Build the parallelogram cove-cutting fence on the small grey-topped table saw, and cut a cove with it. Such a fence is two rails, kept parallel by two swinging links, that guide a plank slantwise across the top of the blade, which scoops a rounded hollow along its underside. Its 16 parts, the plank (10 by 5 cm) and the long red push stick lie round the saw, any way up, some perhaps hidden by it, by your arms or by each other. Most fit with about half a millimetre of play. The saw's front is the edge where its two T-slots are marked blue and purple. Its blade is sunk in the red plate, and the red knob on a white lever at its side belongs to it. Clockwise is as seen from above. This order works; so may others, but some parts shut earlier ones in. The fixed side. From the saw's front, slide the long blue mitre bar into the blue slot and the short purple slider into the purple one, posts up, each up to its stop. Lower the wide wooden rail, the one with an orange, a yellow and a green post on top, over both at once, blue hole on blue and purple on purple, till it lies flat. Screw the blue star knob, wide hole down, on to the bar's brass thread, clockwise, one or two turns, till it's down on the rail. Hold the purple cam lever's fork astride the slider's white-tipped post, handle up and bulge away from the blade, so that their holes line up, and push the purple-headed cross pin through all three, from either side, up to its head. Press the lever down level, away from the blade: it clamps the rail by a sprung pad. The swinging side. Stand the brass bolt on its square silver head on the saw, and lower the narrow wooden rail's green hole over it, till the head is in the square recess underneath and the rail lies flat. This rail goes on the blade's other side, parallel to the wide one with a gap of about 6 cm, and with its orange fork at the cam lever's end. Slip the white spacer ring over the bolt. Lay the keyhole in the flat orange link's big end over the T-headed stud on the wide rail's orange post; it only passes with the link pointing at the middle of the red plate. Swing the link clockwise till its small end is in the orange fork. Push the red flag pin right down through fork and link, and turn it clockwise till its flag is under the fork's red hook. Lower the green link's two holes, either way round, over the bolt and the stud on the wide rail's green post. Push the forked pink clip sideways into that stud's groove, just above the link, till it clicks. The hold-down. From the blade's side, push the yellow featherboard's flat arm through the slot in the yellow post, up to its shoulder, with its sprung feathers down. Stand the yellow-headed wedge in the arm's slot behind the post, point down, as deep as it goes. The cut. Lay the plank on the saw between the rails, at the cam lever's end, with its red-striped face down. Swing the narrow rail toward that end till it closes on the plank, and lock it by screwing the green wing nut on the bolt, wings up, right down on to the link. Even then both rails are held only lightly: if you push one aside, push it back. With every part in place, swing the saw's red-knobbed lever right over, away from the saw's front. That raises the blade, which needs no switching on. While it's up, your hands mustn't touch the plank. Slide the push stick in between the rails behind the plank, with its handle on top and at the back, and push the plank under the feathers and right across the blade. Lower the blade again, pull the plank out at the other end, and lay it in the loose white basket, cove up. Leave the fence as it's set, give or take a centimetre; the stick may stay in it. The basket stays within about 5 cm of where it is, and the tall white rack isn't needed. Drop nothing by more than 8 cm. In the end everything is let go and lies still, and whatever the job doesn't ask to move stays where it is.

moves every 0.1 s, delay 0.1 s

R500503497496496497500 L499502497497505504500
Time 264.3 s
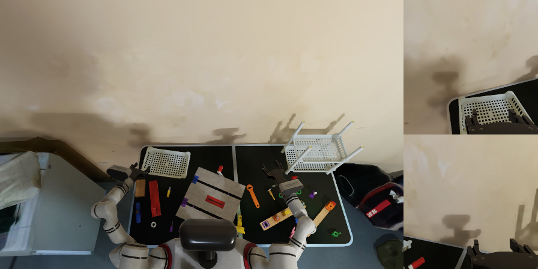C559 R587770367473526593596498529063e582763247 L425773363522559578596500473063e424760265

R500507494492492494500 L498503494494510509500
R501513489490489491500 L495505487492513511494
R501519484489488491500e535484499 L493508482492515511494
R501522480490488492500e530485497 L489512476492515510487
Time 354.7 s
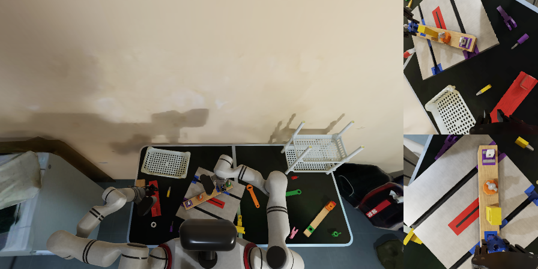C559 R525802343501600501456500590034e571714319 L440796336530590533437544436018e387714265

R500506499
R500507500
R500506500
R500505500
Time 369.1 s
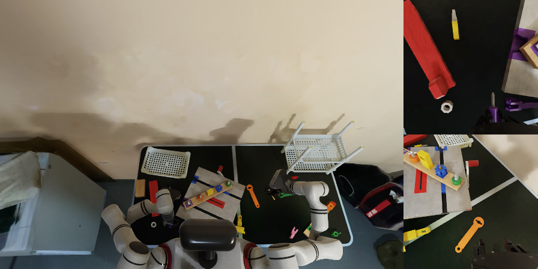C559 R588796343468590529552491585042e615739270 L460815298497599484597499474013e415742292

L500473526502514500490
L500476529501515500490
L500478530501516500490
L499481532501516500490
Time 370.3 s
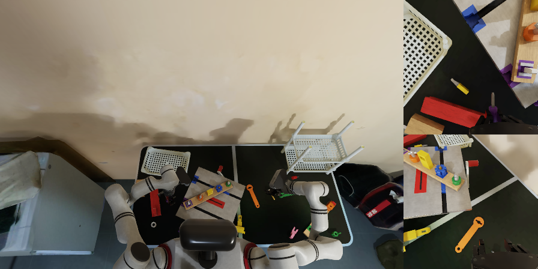C559 R588796343468590529552491585042e615739270 L457807326487599493550501414013e421726307

L497532494499516500490
L498521496499509500490
L499517496500507500490
L499518496500508500490
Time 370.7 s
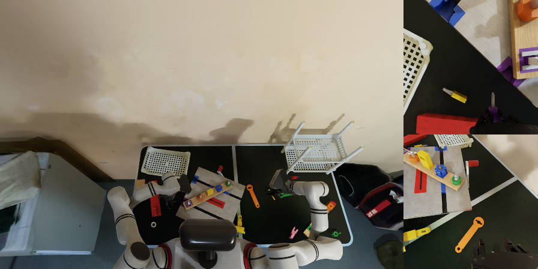C559 R588796343468590529552491585042e615739270 L455817325485599495533500406013e421730305

L499518494499508501490
L500515497500506501490
L501509498500503500490
L501507499
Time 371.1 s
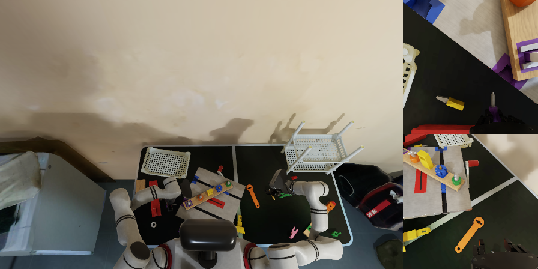C559 R588796343468590529552491585042e615739270 L455824323484599496524500403013e422733304

L500507500
L500508499
L500508499500501500490
L501508499
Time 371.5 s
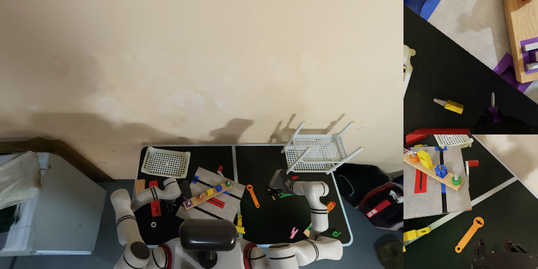C559 R588796343468590529552491585042e615739270 L455826323484599496523500403013e422734303

L501507499
L501505500
L500503500
Le500505497
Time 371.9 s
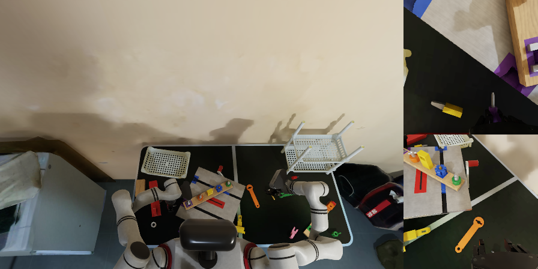C559 R588796343468590529552491585042e615739270 L455829323484599497523500403013e422735303

hold
hold
hold
hold
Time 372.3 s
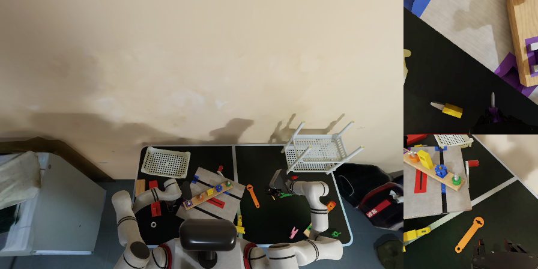C559 R588796343468590529552491585042e615739270 L455829323484599497522500403013e423736302

L500502500500501500490
L500504500
L500505499
L501505499
L501504500
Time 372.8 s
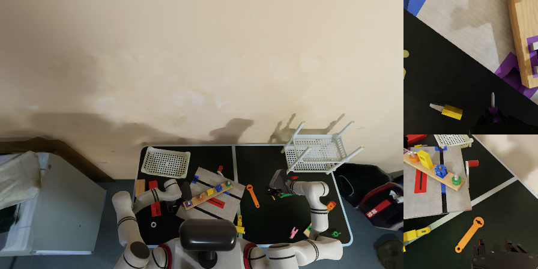C559 R588796343468590529552491585042e615739270 L455830323484599497522500402013e423737302

L500504500
L500502500
L500500500
hold
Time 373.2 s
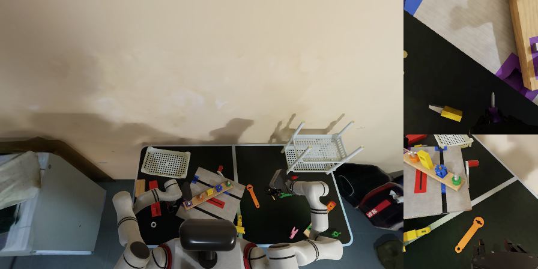C559 R588796343468590529552491585042e615739270 L455831323484599497522500402013e423737302

L500499500
hold
L500499500500500500514
L500499500500500500510
L500500500500500500508
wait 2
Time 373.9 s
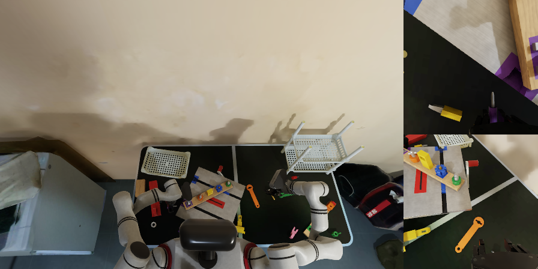C559 R588796343468590529552491585042e615739270 L455831323484599497522500402023e423737302

hold
L502490500
L504481501
L504478502
L502480501
L501488501
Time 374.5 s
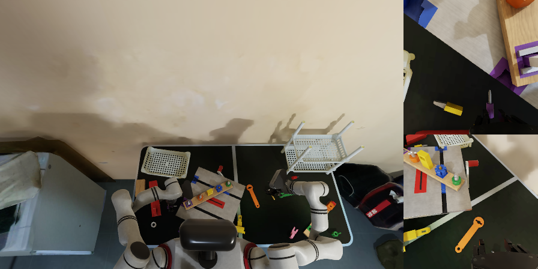C559 R588796343468590529552491585042e615739270 L456824323484599497522500402023e423734303

L501496501
hold
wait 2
L499492495499502497500
L499484491498504494500
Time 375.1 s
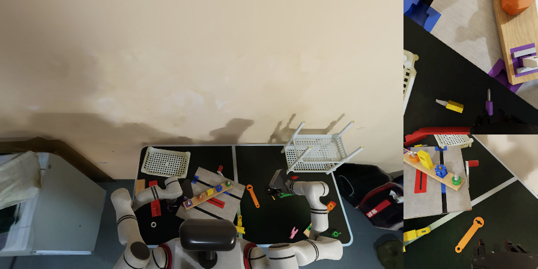C559 R588796343468590529552491585042e615739270 L457822323485599497521500402023e422733304

L497483482497505492500
L497486474497506490500
L497489469497507490500
L498491469498506490500
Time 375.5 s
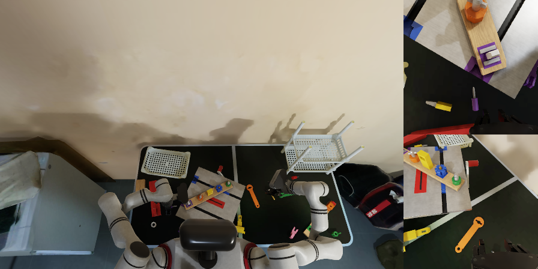C559 R588796343468590529552491585042e615739270 L457815315497600494512495401023e412731298

L500493468498506490506
L501494468498506490506
L503496468498506488507
L505497468498507487500e476502460
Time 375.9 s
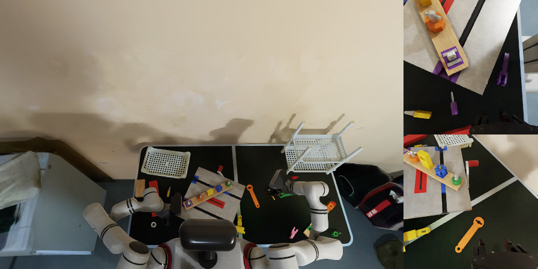C559 R588796343468590529552491585042e615739270 L458812302511599492500491400028e401730287

L507500472499507486507e480503460
L511502476499508485505
L513505486499508485500
L514508494500507485500
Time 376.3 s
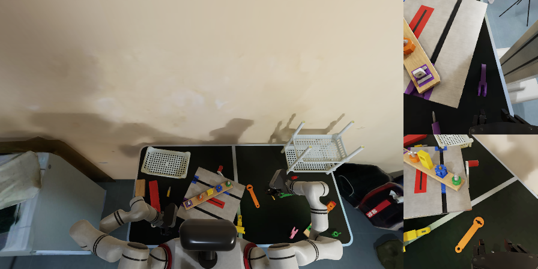C559 R588796343468590529552491585042e615739270 L462812292530595488485492401035e394730273

L512510502501505486500
L510510504500504489500
L509509506500503491500
L508506504500502493500
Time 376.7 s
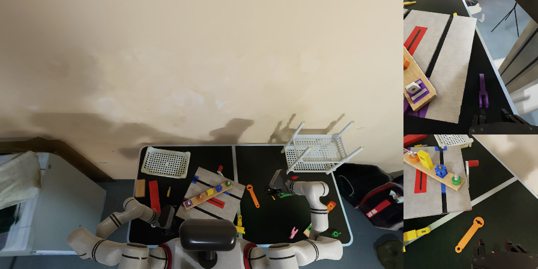C559 R588796343468590529552491585042e615739270 L467816292545588486474497403035e394732267

L506506502500501496500
L504506501
L503506499
L503507500500500499500
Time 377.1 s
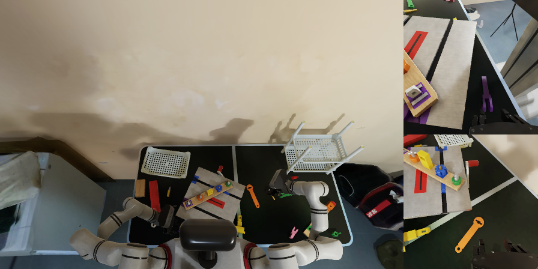C559 R588796343468590529552491585042e615739270 L469819293549586485473499404035e395734266

L503507500
L503505500
L502503499
hold
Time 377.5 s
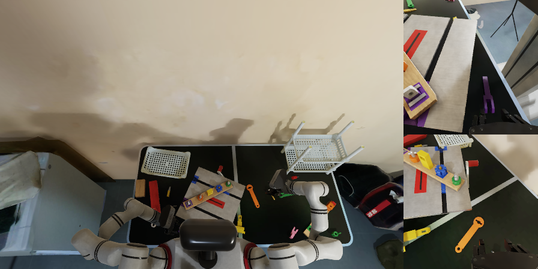C559 R588796343468590529552491585042e615739270 L470821293549586485473499404035e396736266

hold
hold
L503507499
L506512498500499499500
L506509498
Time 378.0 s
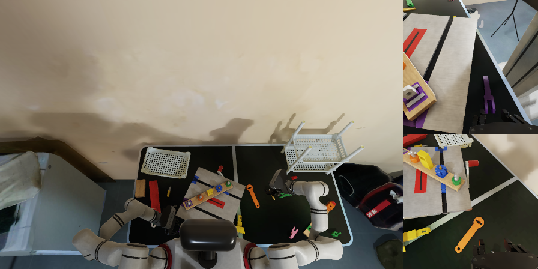C559 R588796343468590529552491585042e615739270 L470823293550586485473499404035e397737266

L505508498
L505509499
L505508498
L504505499
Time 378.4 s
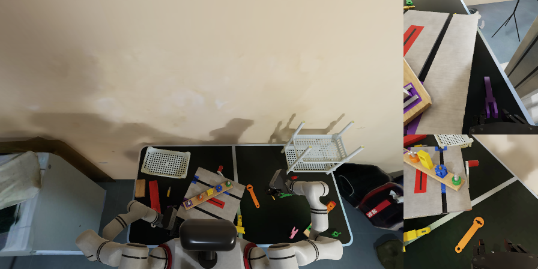C559 R588796343468590529552491585042e615739270 L472826292550585486474499404035e398739266

L503505499
L503506499
L504506499
L504506499
